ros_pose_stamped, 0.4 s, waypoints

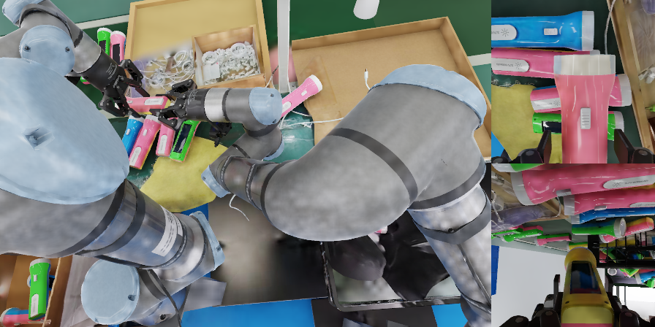R 421 404 166, 1 96 -26, -100 1 0, 42. L 420 459 150, 0 -30 -95, 100 0 0, 62. Camera 77 -1 776, 35 21 -91, 26 -96 -12
right_pose: {position: {x: 0.4214, y: 0.4037, z: 0.1658}, orientation: {x: -0.558, y: 0.565, z: 0.427, w: 0.432}}
right_gripper: {position: 0.0417}
left_pose: {position: {x: 0.4203, y: 0.4594, z: 0.1503}, orientation: {x: 0.700, y: 0.697, z: -0.109, w: 0.108}}
left_gripper: {position: 0.0619}

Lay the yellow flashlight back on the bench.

right_gripper: {position: 0.0134}
left_pose: {position: {x: 0.4211, y: 0.4574, z: 0.1469}, orientation: {x: 0.700, y: 0.697, z: -0.110, w: 0.108}}
left_gripper: {position: 0.0221}
